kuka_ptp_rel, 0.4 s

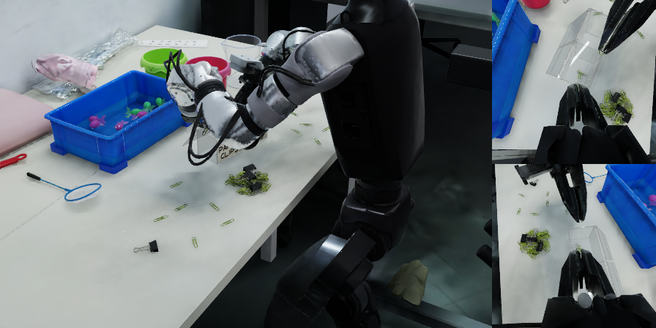R joints -31 -33 17 -12 1 44 61, 286 -52 98, 25 71 -65, 94 -33 0, 6. L joints -53 26 -31 8 8 46 -68, 315 19 90, 11 -58 -81, -98 -19 0, 5. Camera -390 1056 759, 43 -74 -52, -86 -51 0

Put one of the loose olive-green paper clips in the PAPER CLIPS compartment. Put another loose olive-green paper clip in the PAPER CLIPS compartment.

R: PTP_REL {A1 -2.43, A2 2.04, A3 1.10, A4 7.84, A5 -0.43, A6 -4.64, A7 -0.34}
R: GRIP(0.0)
L: PTP_REL {A1 -0.60, A2 -2.76, A3 -1.27, A4 1.10, A5 0.17, A6 1.90, A7 1.84}
L: GRIP(0.0)
